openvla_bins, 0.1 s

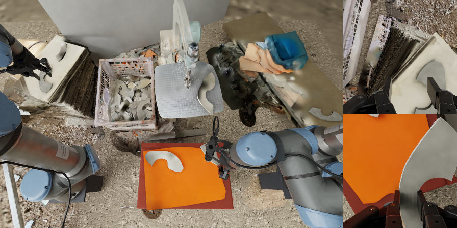R 204 200 661, 0 40 92, 38 -85 37, 24. L -633 -188 813, -1 40 92, -92 34 -16, 49. Camera 967, 0 -40 -92

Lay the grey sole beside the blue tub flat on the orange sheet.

114 143 123 128 128 128 0 113 120 131 128 129 130 143
